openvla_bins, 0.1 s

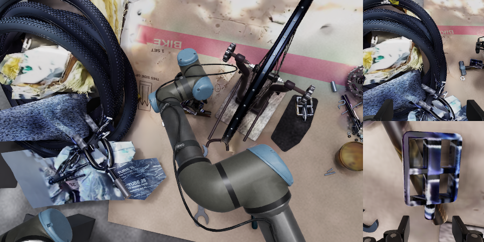R 92 -67 1165, 23 51 83, 56 -76 32, 53. L -497 -29 547, 24 -29 93, 96 23 -18, 87. Camera 1217, -12 -21 -97

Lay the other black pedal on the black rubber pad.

128 129 130 128 128 128 154 128 128 128 128 128 128 254
